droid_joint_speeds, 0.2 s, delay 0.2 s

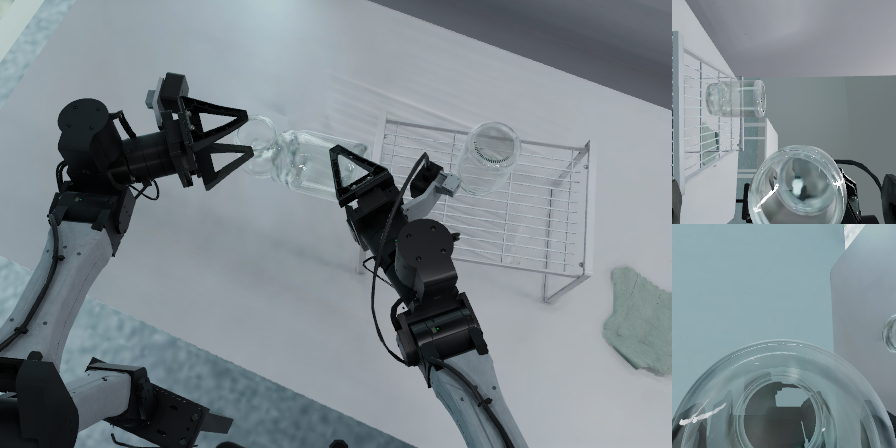R joints 41 92 72 13 -11 82, 370 83 337, 61 78 -13, 2 -18 -98, 75. L joints 17 76 51 15 68 -80, 368 231 319, 63 -78 -6, 3 -6 100, 98. Camera 64 -31 1069, 30 13 -94, 38 -92 0

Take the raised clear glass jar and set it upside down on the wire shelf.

[-0.37, -0.03, 0.41, -1.07, -0.06, -0.91, 0.45, 0.00, 0.32, 0.63, -1.30, -0.47, 1.43, 0.00]
